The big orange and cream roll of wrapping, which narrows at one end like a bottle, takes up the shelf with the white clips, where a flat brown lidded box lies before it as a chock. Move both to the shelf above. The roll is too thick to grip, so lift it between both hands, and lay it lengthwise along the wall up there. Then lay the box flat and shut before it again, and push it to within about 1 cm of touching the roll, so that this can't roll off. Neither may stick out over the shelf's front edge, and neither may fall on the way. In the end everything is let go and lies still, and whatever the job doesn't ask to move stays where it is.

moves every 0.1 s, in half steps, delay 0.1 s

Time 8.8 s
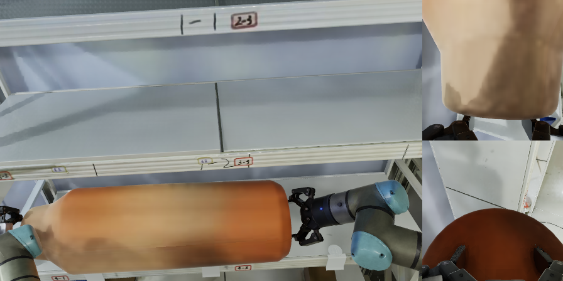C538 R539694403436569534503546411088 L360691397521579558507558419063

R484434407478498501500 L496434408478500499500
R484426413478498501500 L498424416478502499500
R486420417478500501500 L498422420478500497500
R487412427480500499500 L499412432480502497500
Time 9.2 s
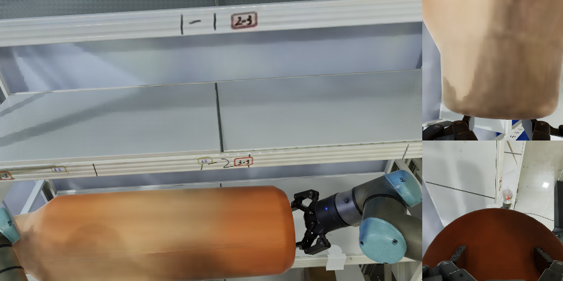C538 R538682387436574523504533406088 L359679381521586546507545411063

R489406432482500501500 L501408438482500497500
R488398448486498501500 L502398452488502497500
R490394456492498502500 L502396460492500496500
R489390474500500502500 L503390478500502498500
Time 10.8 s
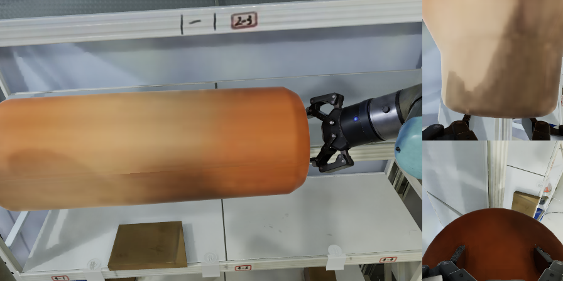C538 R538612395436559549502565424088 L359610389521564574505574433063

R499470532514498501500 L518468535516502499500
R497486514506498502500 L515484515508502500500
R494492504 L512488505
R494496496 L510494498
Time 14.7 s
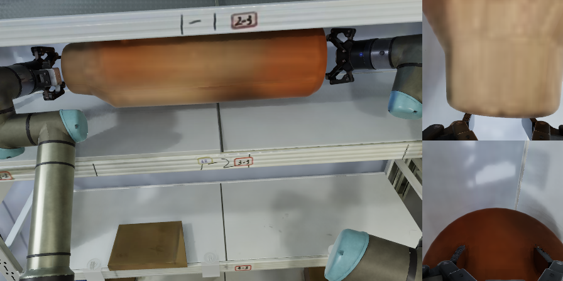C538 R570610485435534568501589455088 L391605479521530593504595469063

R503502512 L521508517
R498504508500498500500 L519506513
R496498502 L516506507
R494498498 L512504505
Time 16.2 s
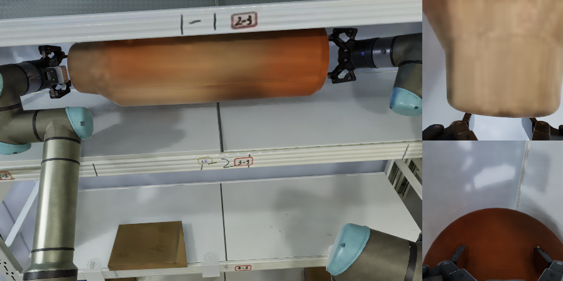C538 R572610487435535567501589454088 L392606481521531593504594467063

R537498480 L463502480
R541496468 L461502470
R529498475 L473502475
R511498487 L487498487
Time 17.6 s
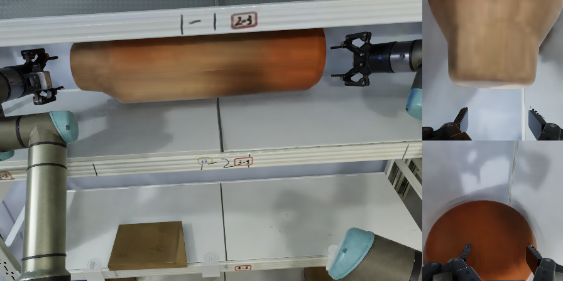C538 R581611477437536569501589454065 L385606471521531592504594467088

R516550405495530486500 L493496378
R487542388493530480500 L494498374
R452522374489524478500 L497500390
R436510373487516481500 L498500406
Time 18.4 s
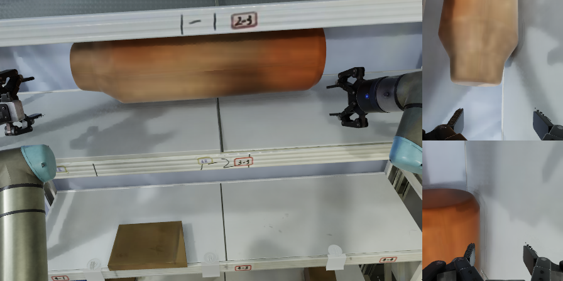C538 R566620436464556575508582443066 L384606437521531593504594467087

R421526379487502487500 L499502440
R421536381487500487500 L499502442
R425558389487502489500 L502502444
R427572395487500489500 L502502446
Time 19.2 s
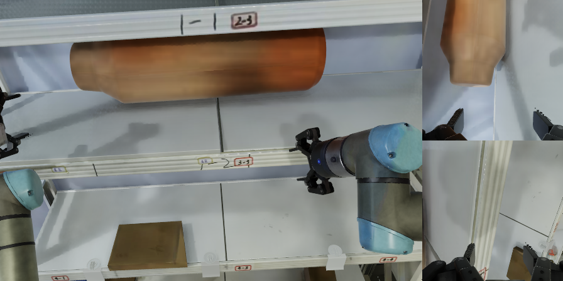C538 R539644399473570566518571432066 L384606418521531593504594467087

R423624483494502494500 L500502496
R420622498494504494500
R413618524496506496500
R412614538496506496500
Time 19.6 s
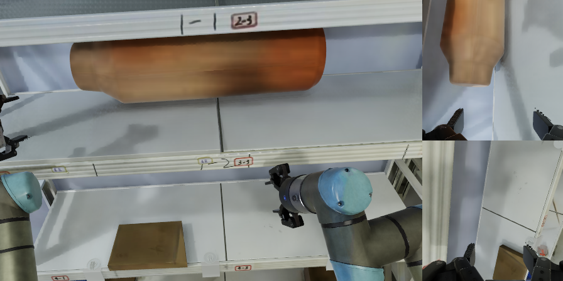C538 R525666398477574564519567429066 L384606417521531593504594467087

R408606554500506498500
R408602558502508500500
R409600566508508502500
R409598568512508501500
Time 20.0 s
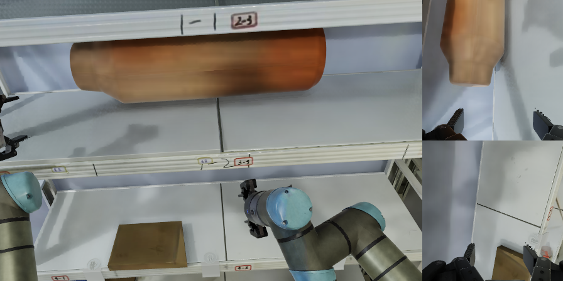C538 R509684408480573566516569429066 L384606417521531593504594467087

R411596572516508503500
R409596572520508503500
R411598572522508503500
R409596572524508503500
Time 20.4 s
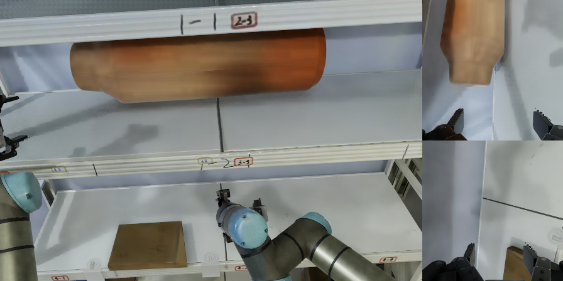C538 R492701421482563575511577437066 L384606417521531593504594467087

R409596574522508503500
R409594574522508503500
R407590574516510501500
R403584576512510499500
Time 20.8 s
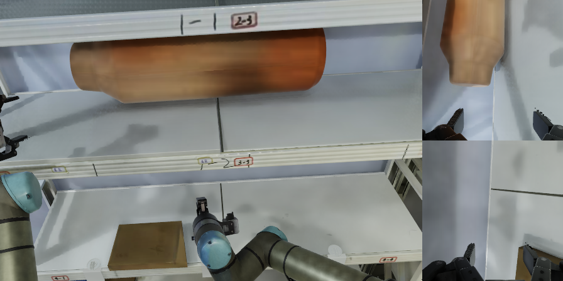C538 R476718435486552584506585448066 L384606417521531593504594467087

R399578578496510498500
R397574581484510495500
R395558579462510494500
R395548575448510492500
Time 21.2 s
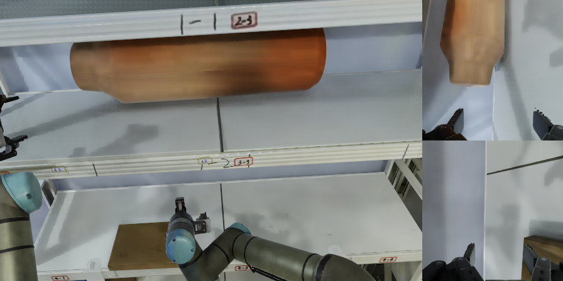C538 R458731449492559580505581441066 L384606417521531593504594467087

R401536570438508495500
R407534570438508495500
R417534566450506496500
R427538563462504498500
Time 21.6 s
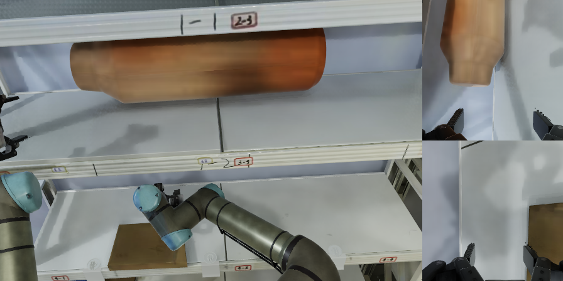C538 R440736461498585553504553415066 L384606417521531593504594467087

R448536548480502499500
R462530538490500498500
R483518519
R492512508
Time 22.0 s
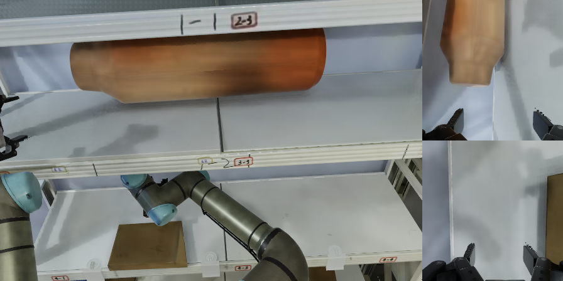C538 R432741468499589546503546411066 L384606417521531593504594467087

R500506500
R500504500
hold
hold
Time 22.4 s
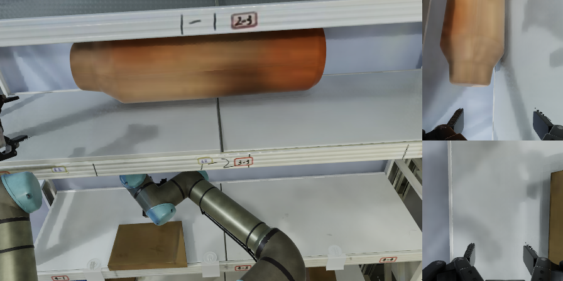C538 R432741468499589545504545411066 L384606417521531593504594467087

R502514502
R502526504
R502542504
R502548504
R502548502
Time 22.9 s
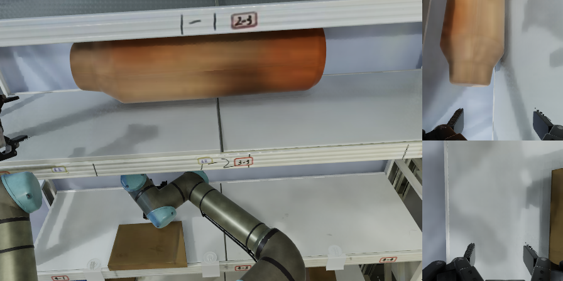C538 R432747468499589545504546411066 L384606417521531593504594467087

R502538502
R504520492
R503510480
R503500472
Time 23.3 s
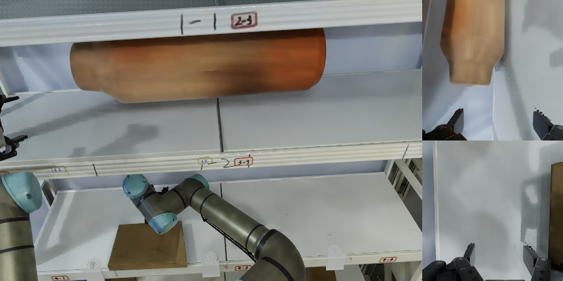C538 R433753467499589545504545411066 L384606417521531593504594467087

R501492470
R501496470
R501496470
R501496476
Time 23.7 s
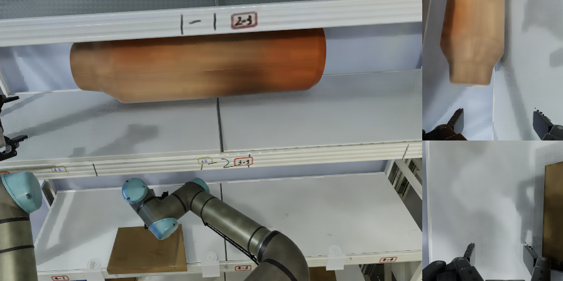C538 R432752462499589545504545411066 L384606417521531593504594467087

R501494480
R501496488
R500496494
hold
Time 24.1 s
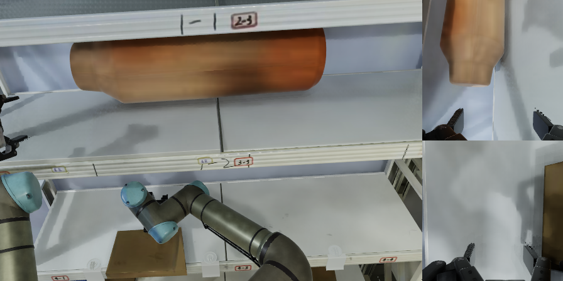C538 R433752459499589545504545411066 L384606417521531593504594467087

R500496500
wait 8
R500482502
R500466504
R499442484506496502500
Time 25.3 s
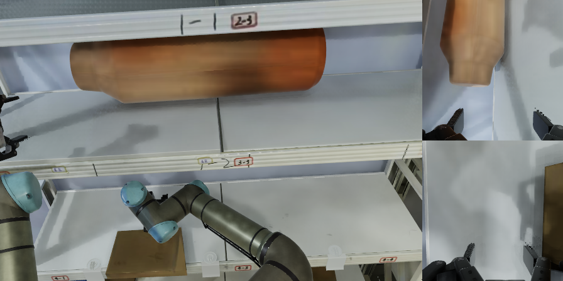C538 R433749459499589545504545411066 L384606417521531593504594467087

R500434462510494504500
R501440424518488505500
R500456402524484505500
R499472384530480505500
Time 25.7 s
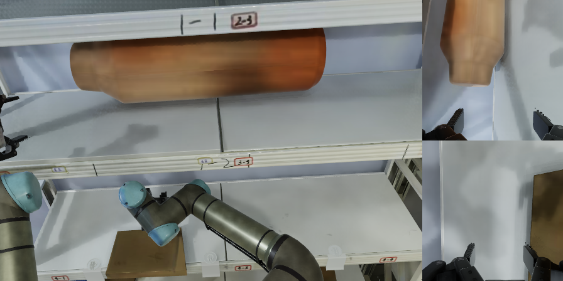C538 R433739448493584554508554416066 L384606417521531593504594467087

R497476384534478507500
R497480382536476508500
R497482382536476508500
R497484380534478507500
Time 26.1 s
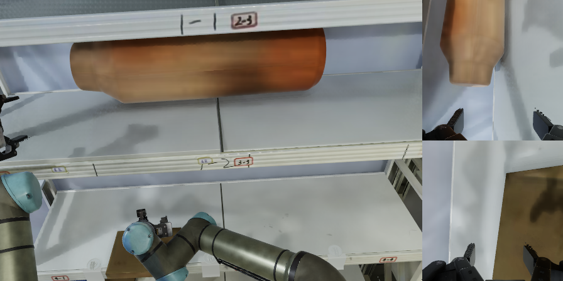C538 R432734427481570569516572432066 L384606417521531593504594467087

R495486382532480507500
R497502390526484505500
R498514400520486503500
R501542434510492502500
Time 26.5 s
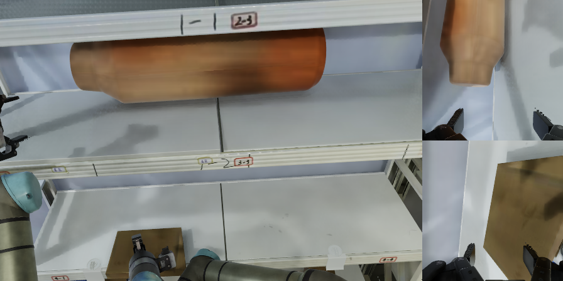C538 R431733407471556578519583447066 L384606417521531593504594467087

R500560462506494500500
R502576490504498502500
R500580496506500500500
R500578508512500503500
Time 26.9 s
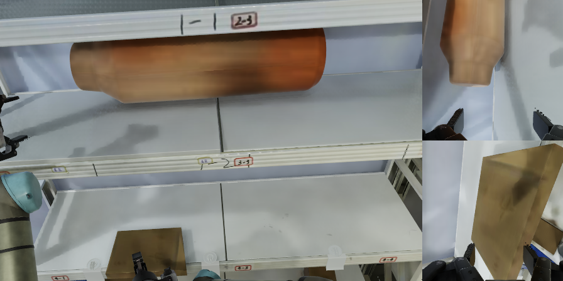C538 R431744403468552579519585451066 L384606417521531593504594467087

R499576512518500505500
R499560524522500509500
R499546532522500509500
R499524532520500507500
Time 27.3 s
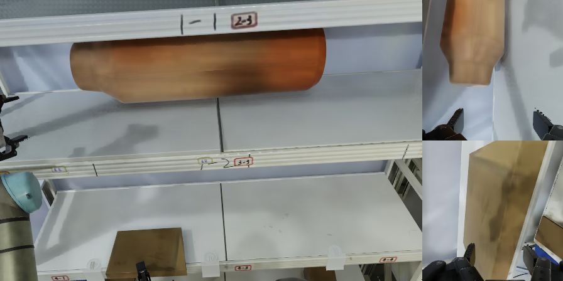C538 R431754406466540585515592463066 L384606417521531593504594467087

R501514530518500505500
R501504520512500503500
R501506514508500502500
R500506508
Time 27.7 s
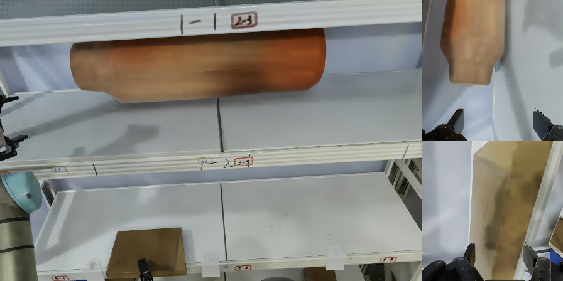C538 R431755410464531588512595471066 L384606417521531593504594467087

R500508504
R502506502
R502506502
R502506502
R502506502
hold
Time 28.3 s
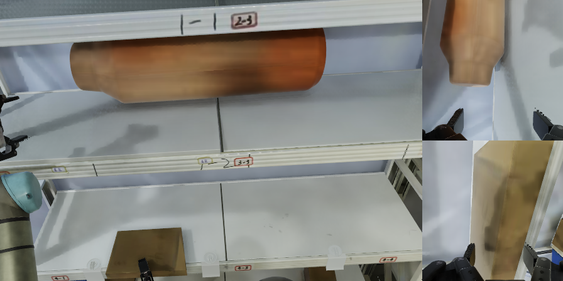C538 R431755410464531588512595472066 L384606417521531593504594467088

hold
hold
hold
R500500500500500500460
R500500500500500500460
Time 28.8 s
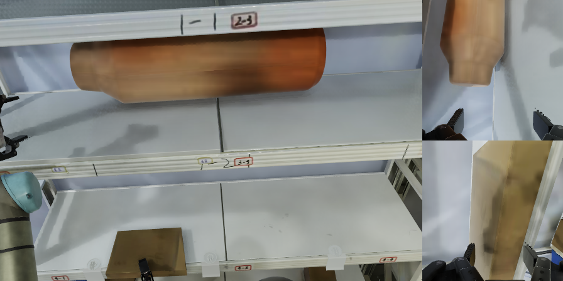C538 R431756410464531588512595472065 L384606417521531593504594467088

R500500500500500500460
R500500500500500500460
R500500500500500500460
R500500500500500500460
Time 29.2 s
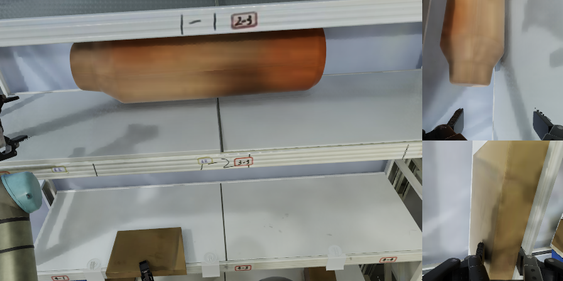C538 R431756410464531588512595472042 L384606417521531593504594467088

R500500500500500500460
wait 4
R500490500
R500482500
R500458498
R498440498
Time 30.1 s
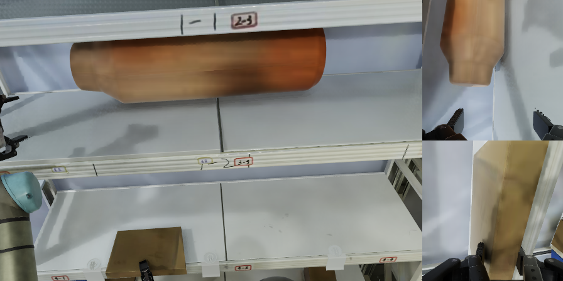C538 R431754410465531588513595471041 L384606417521531593504594467088

R498426498
R498428498500500502462
R500434496500500502464
R500442496500500502465
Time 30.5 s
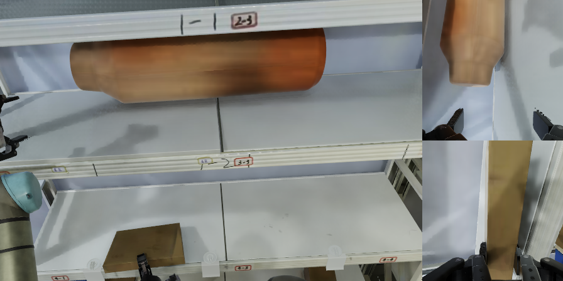C538 R431742410465531588512595471034 L384606417521531593504594467088

R500464496500500502466
R498478498500500502466
R498492498500500500466
R498492498
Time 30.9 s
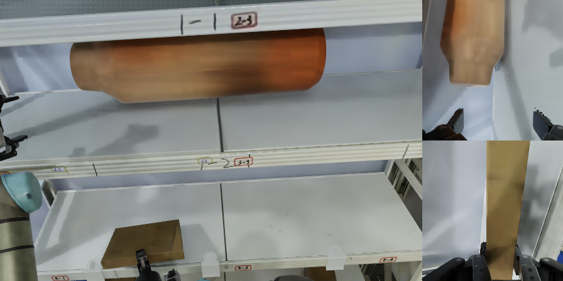C538 R431739410465532588512595471033 L384606417521531593504594467088

R500492496
R500490496
R500492498
hold
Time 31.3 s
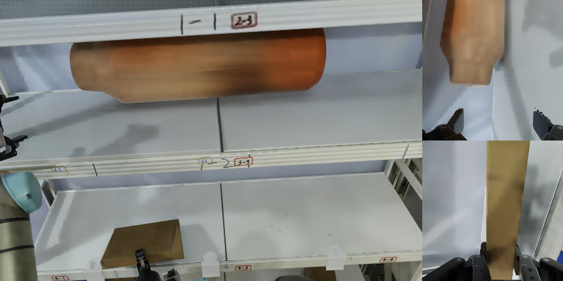C538 R431738410465532588512595471033 L384606417521531593504594467088

hold
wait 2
R502486498
R506472496
R513446487
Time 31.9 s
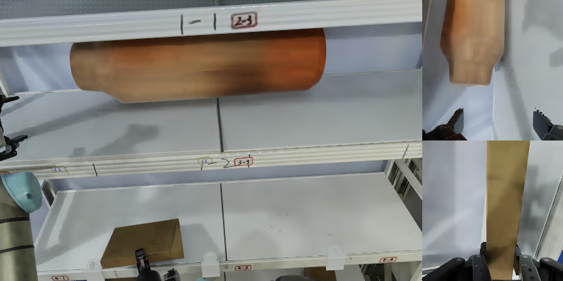C538 R431735409465531588512595471033 L384606417521531593504594467088

R519434481500502502490
R533416471
R541408466502504500490
R554406458504502500490
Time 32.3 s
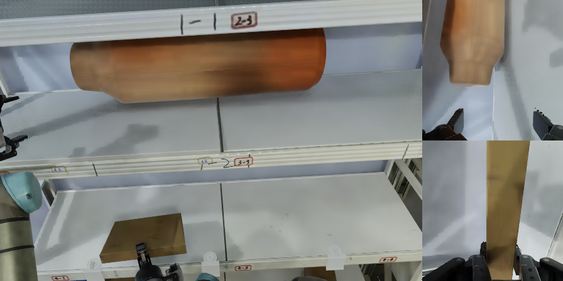C538 R436721405466531589511595471033 L384606417521531593504594467088

R558410455
R568418453506500502490
R570420453506498502490
R576428451508498504490
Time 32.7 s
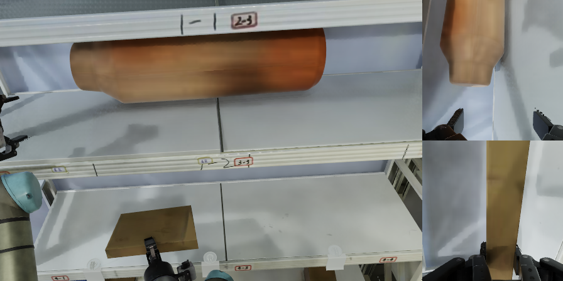C538 R448705397466527590510596475033 L384606417521531593504594467088

R580430452508496504490
R582434452508498504490
R586434454508498504490
R586434456508498504490
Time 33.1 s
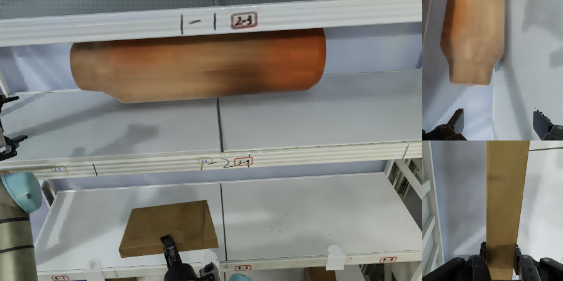C538 R462692388464522591508598480033 L384606417521531593504594467088

R588436460508498502490
R588436462508498502490
R591436464506498502490
R591436464508500502490
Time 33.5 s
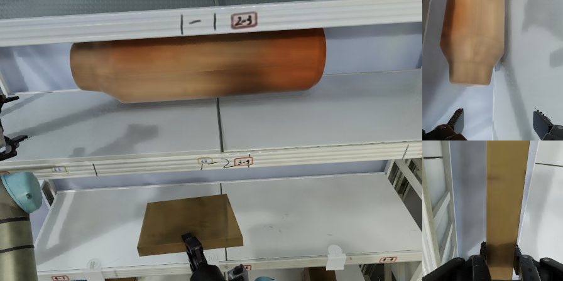C538 R479680381462517591506599485033 L384606417521531593504594467088

R589434464508500502490
R586434462510500502490
R584432460512500503490
R580432458514500505490
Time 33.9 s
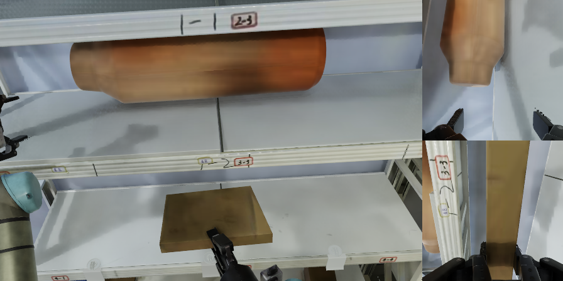C538 R495667374462510592505599491033 L384606417521531593504594467088

R580430456516500505490
R580426458518500505490
R578422461520500505490
R575418479520502507490
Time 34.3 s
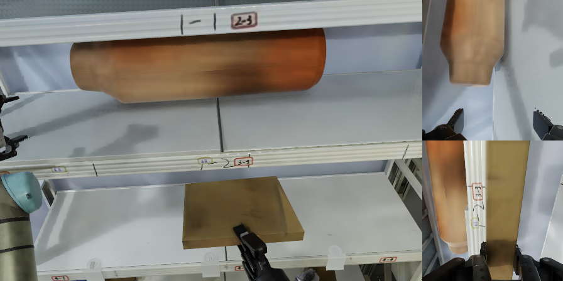C538 R509654367462498593501600502033 L384606417521531593504594467088

R576416493522504505490
R565418531520510503490
R557424558518516501490
R542436588514518499490
